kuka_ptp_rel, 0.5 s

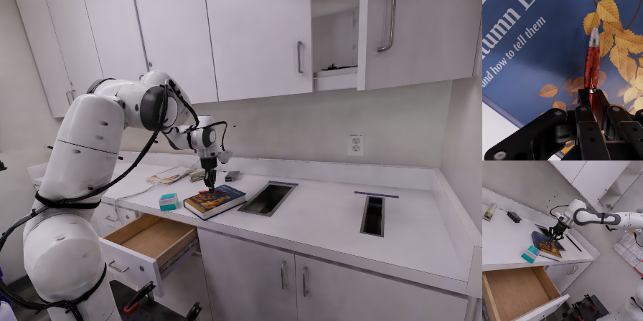R joints -17 28 31 -101 -14 123 -93, 638 118 78, -2 3 -100, -94 -35 1, 11. Camera -167 -535 492, 83 49 -27, 48 -87 -10

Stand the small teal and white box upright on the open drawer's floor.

PTP_REL {A1 0.48, A2 0.02, A3 -0.61, A4 0.15, A5 0.63, A6 -0.05, A7 -0.42}
GRIP(39.6)
